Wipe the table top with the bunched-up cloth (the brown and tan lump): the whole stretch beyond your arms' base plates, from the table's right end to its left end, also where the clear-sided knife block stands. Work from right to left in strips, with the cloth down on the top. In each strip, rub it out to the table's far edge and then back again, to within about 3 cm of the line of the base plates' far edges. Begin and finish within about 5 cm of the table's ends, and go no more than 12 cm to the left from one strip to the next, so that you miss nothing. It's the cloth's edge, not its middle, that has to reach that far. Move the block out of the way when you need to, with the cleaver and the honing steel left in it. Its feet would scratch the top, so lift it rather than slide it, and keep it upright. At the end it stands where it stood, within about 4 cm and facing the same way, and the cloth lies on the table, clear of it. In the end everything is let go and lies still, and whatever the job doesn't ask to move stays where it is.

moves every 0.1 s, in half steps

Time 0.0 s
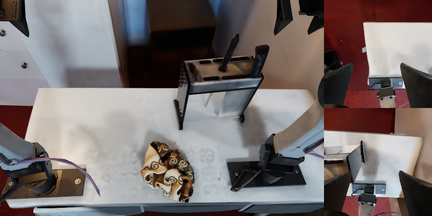C556 R586589373498590544600500506087 L411588365498588547600501502087

L525502496505510497500
L551506493507522493500
L576502489514532490500
L589492485518538488500
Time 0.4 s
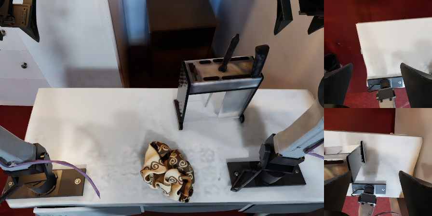C556 R586589373498590544600500506087 L418591365506588548600498492087

L594488481520540487500
L595492483518540484500
L593496483516540484500
L593498483516538484500
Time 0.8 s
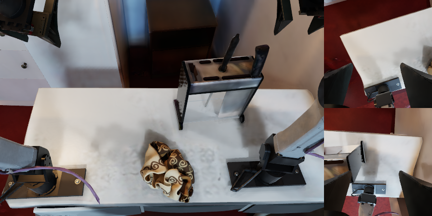C556 R586589373498590544600500506087 L433592363522583552595494470087

L594496481516538484500
L594496479516538484500
L592496479516538484500
L592496477514538484500
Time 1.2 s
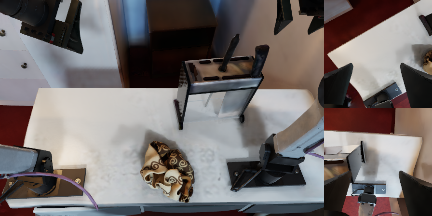C556 R586589373498590544600500506087 L447593361538577552586491450087

L592496477514538484500
L590496477512538484500
L588496476512538484500
L589496474512538484500
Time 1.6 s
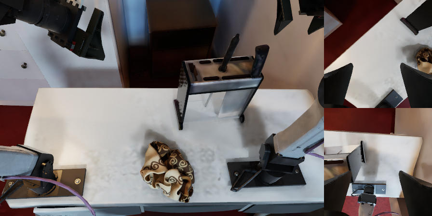C556 R586589373498590544600500506087 L462594359553570547573490433087

L589496474512540484500
L589496472512540484500
L587496474512540484500
L587498472512540486500
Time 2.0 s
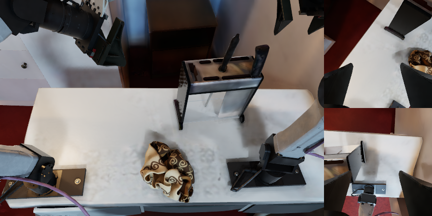C556 R586589373498590544600500506087 L477595357567562540557491418087

L587500474512540486500
L588506476512542488500
L588510476510542489500
L588510476510542489500
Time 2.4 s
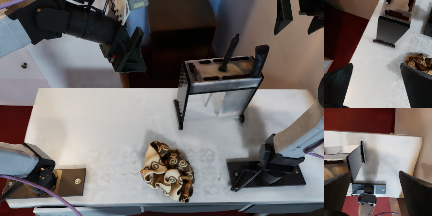C556 R586589373498590544600500506087 L491596355579555529538495408087

L586508476510542487500
L586510478510542487500
L586512480507536491500
L583514482505528493500
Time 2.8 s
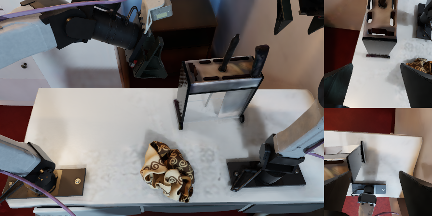C556 R586589373498590544600500506087 L506599353586549516519498402087

L556506488503518494500
L549498495503510496500
L548492501503504496500
L554490502503504494500
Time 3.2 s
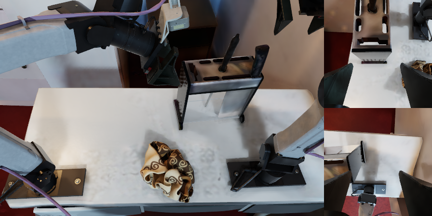C556 R586589373498590544600500506087 L513603351586550510512498401087

L543482508503500494500
L537474511503496492500
L535470511503496492500
L533472511503496492500
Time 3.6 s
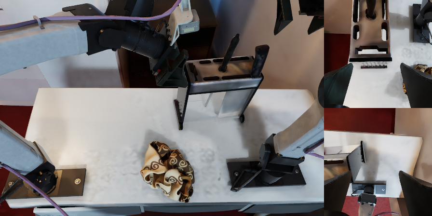C556 R586589373498590544600500506087 L518604351586550509512498401087

L531474511503496494500
L529474510503496494500
L529474510503496492500
L529474510503496492500
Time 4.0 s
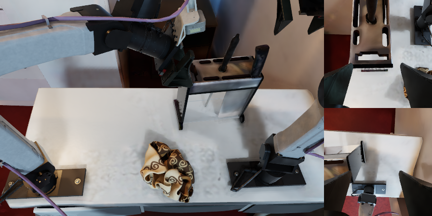C556 R586589373498590544600500506087 L521605352586550510512499401087

L525476508501498494500
L519474507501498494500
L513474506501498494500
L511474506501498494500
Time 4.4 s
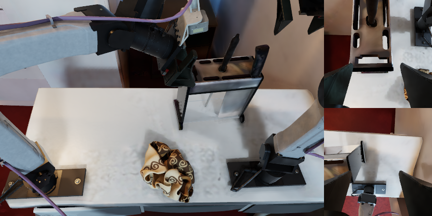C556 R586589373498590544600500506087 L522605352586550510512499401087

L511474506501498494500
L511474506501498494500
L510478503
L506486501
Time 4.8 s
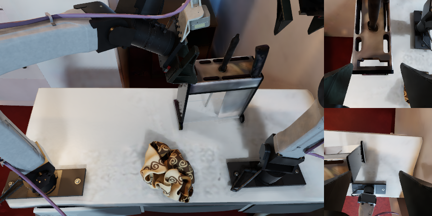C556 R586589373498590544600500506087 L524602353587548511513499401087

L504494501
hold
hold
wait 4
L524500503
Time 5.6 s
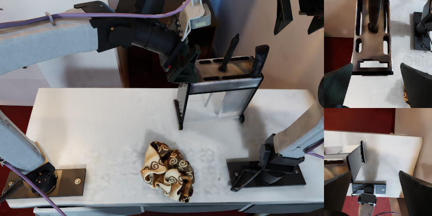C556 R586589373498590544600500506087 L524602353587547511513499401087

L545502509
L561506509
L561510509
L539506508
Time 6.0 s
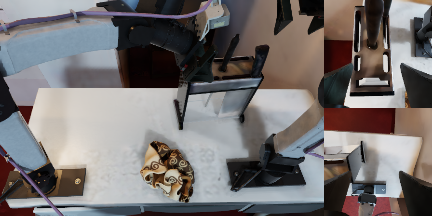C556 R586589373498590544600500506087 L534603354588547510512499401087

L535504509
L533500509500494500500
L537502507
L525506506
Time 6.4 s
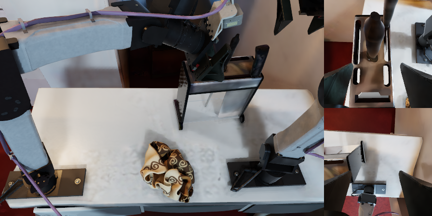C556 R586589373498590544600500506087 L541602355588547511513499401087

L519506507
L517504509
L518502505
L518504505
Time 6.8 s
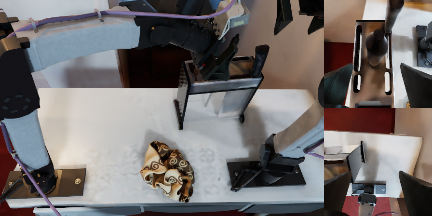C556 R586589373498590544600500506087 L544602356588547512514500401087

L516506502
L516508502
L512508502
L506508501
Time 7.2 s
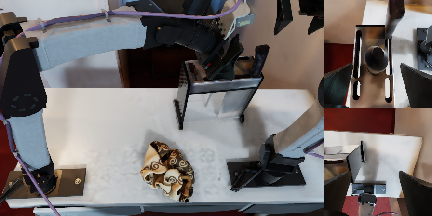C556 R586589373498590544600500506087 L547602356588546512514500401087

L500508502
L498506500
L498508500
L498508500
L498508500
L498506500
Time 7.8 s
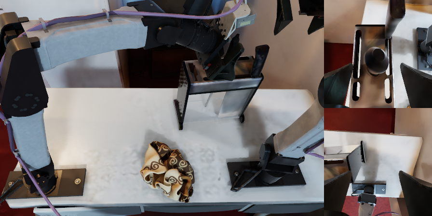C556 R586589373498590544600500506087 L547603356587547512514499401087

hold
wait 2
L498516500
L496530499
L496534497
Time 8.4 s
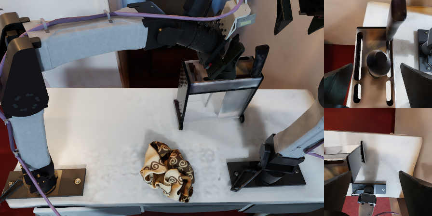C556 R586589373498590544600500506087 L548604357588546513514500401087

L491548495497498506500
L490542497
L491542495
L489546492497500506500
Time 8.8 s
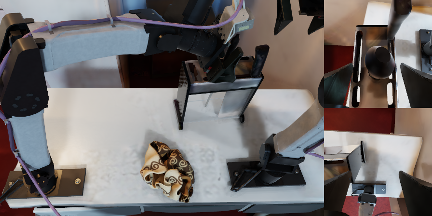C556 R586589373498590544600500506087 L548605357589544513514501401087

L485544490495500507500
L483544490495500509500
L481544489492500511500
L481544489492500511500
L483544490492500511493
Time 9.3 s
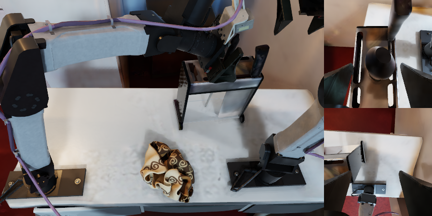C556 R586589373498590544600500506087 L549606358589543514515502401086

L481544489492500511493
L483542490493500509500
L484542488493500509500
L487540490493500509500
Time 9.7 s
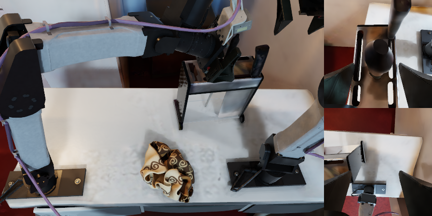C556 R586589373498590544600500506087 L548606357589543515515502401081

L489542490492500511500
L491542493492500511494
L491540493493500509494
L493538493493500509500
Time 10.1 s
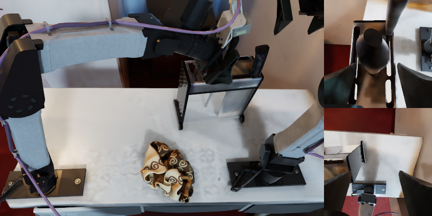C556 R586589373498590544600500506087 L547608356588545513514501401076

L494528497495500505500
L496522499495500505500
L496522501495498505500
L496520499495500503483
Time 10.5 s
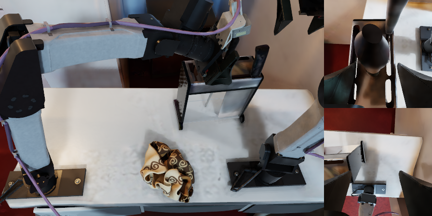C556 R586589373498590544600500506087 L547608356588545514515501401074

L496520501495500505483
L496520497495500505487
L499520496495500503487
L498518498495500503487
L498510502495500503490
L497500504495500503490
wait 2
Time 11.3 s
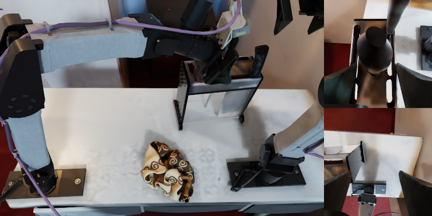C556 R586589373498590544600500506087 L547608356588546514515501401072

L504498501
L504498501
L504498501
L504498501
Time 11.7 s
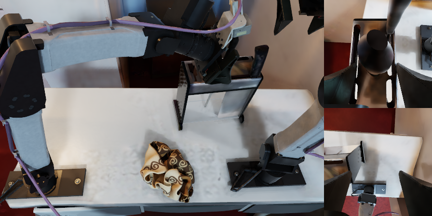C556 R586589373498590544600500506087 L547608356587547513515501401072

L504498501
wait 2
L504464501505502491490
L508430501510504483490
L506430501510504483490
L506432501510504483490
L506432501510504483490
L506432501510504483490
L506434501510504483490
L506432501510504483490
L506434501510504485490
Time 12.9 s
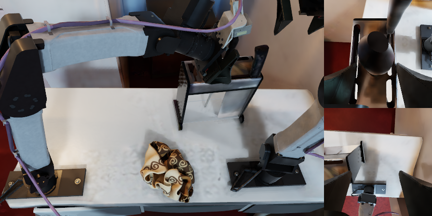C556 R586589373498590544600500506087 L547608356587547513515501401072

L506436501510504485490
L506436501510504485490
L506438501510504485490
L506440501510502485490
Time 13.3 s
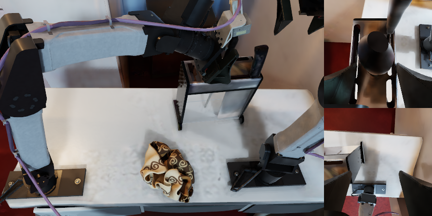C556 R586589373498590544600500506087 L546608356587547512513500401072

L506442501510502485490
L506444503510500487490
L505446505510500487490
L504454503510500489490
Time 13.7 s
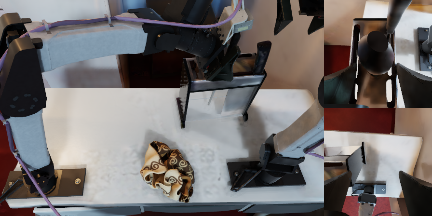C556 R586589373498590544600500506087 L548605356589544512513501401072

L498466500507500493490
L494480497
L492484497
L492484497
L478472497497496508490
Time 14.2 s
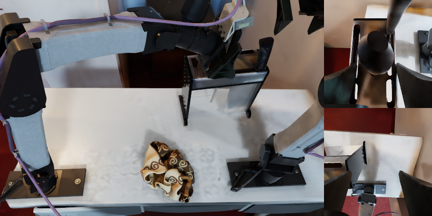C556 R586589373498590544600500506087 L548603356589543512512502401072

L462462495490492517490
L443462500492484513490
L435464513500478500490
L422476519503474496490
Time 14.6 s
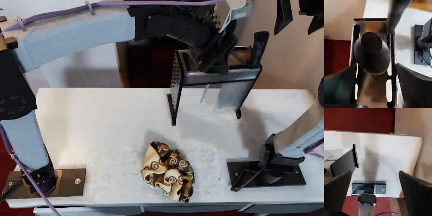C556 R586589373498590544600500506087 L540595355587547515516501401072

L407508515498472502490
L403546512490474511490
L411576511486476516490
R471508502498490502500 L417586512485476518490
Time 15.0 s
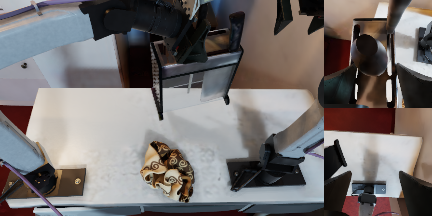C556 R586589373497590544600500507087 L525589355587543525526503404072

R443514502495482503500 L415584512486476516490
R421520501495476505500 L413574512488476514490
R415520502495474507500 L412564509488476512490
R415520500495476509500 L412562509488476512490
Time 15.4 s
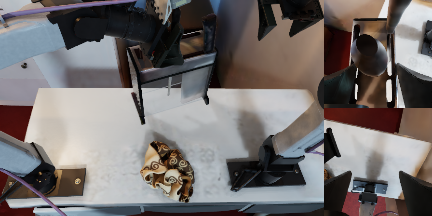C556 R574593373490592539598501522087 L511590355584544533535503406072

R411518499497476510500 L414566510486478512490
R410522495495476509500 L416574510484478514490
R410524491493478509500 L418580510482478516490
R411524485491478509500 L422582509482480516490
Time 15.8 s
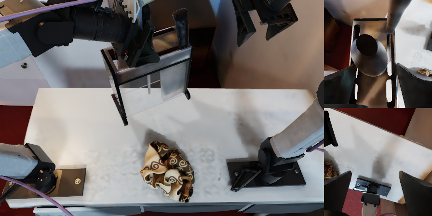C556 R560596371482592534593504537087 L495589355580543542545503411072

R412526481491478509500 L422580509480482513490
R413526475491478509500 L424578507480484513490
R415526472491478509500 L426578508480486513490
R418526466491478507500 L428578506480488511490
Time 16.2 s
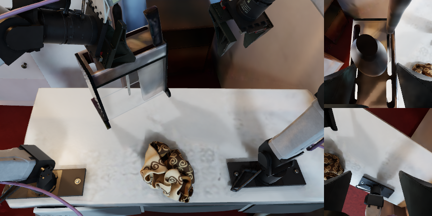C556 R547600366476593526586508551087 L481589355575544550555502416072

R419526462491478507500 L430580506480490511490
R421528456489478506500 L431580504478490511490
R424528455489478506500 L433582504476492511490
R427528449489478505500 L435580505475494508490
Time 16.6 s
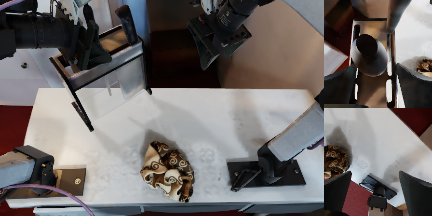C556 R535605359471594518577511563087 L466590355569544558563502422072

R429528445489478505500 L437580505473496506490
R434528442490478503500 L437574505475496503490
R436530438488480502500 L438568507478498501490
R441530435488480502500 L438566507480498499490
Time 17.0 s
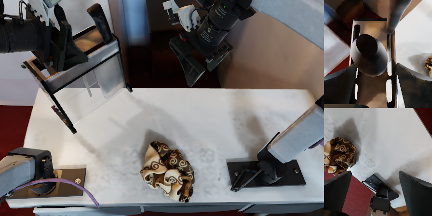C556 R525609349469595509566514574087 L452590354562544565571503430072

R443532433488480502500 L438564509480500497490
R448530430488480502500 L440564511482500497490
R452530426488478500500 L441564514484502496490
R457530423488478500500 L470558514485508494490
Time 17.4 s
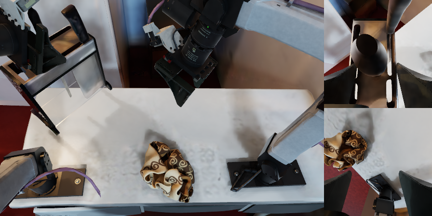C556 R518614337470595500555517582087 L438591355553544572578508438072

R459532421488478500500 L496554512481514491490
R465532420488480498500 L517554510478518487490
R469532419488480498500 L519554509476516482490
R474532417488480498500 L517554510474514482490
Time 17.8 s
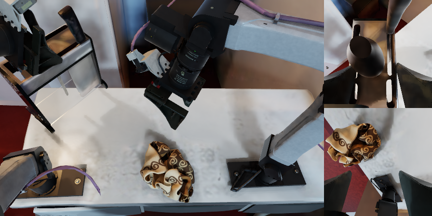C556 R513619325472596492542520588087 L438591354554543572577510437072

R479532418488480496500 L514554512474512484490
R486520443492488499500 L510554512474510484490
R487518448492490499500 L506550511477506489490
R489518452492490499500 L503536507483504491490
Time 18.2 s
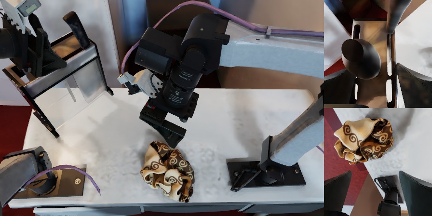C556 R511623315475596486533522592087 L439597356558547566575501433072

R491520448492490497500 L502516502491502495490
R492516460494494499500 L504504501
R493514467494494499500 L504500499
R492512469494496499500
